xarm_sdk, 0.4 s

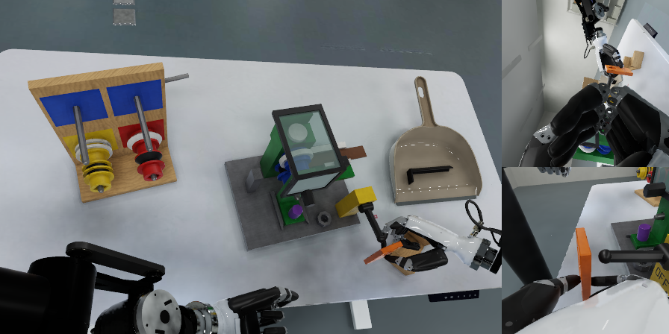R 259 -200 85, -20 91 -37, 98 17 -11, 9, tips -33 104 192, -38 142 212, -44 110 161, -64 116 153, -85 122 146. L 184 20 195, 47 -88 -1, -22 -11 -97, 0, tips 41 119 192, 43 156 203, 46 120 151, 68 124 144, 89 128 137. Camera 146 195 762, 39 -19 -90, -7 -98 18
right.set_servo_cartesian([259.2, -200.4, 85.0, -163.1, -67.4, 84.1])
right.set_gripper_position(83)
right.move_thumb(-32.6, 104.4, 192.5)
right.move_index(-38.1, 142.0, 212.5)
right.move_middle(-43.6, 110.2, 160.7)
right.move_ring(-64.3, 115.7, 152.8)
right.move_little(-85.1, 121.5, 145.8)
left.set_servo_cartesian([184.1, 20.2, 195.1, -90.6, -14.1, -151.6])
left.set_gripper_position(0)
left.move_thumb(40.9, 119.1, 191.8)
left.move_index(42.7, 156.0, 203.0)
left.move_middle(46.2, 119.6, 151.4)
left.move_ring(67.6, 124.2, 144.1)
left.move_little(88.6, 127.9, 136.8)

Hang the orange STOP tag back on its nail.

right.set_servo_cartesian([259.3, -200.4, 85.1, -163.2, -67.4, 84.2])
right.set_gripper_position(0)
right.move_thumb(-32.7, 103.8, 193.0)
right.move_index(-38.1, 141.9, 212.4)
left.set_servo_cartesian([183.0, -28.8, 170.2, -90.2, -0.2, -160.6])
left.move_thumb(40.6, 118.9, 191.9)
left.move_index(42.7, 155.7, 202.9)
left.move_little(88.5, 127.8, 136.7)
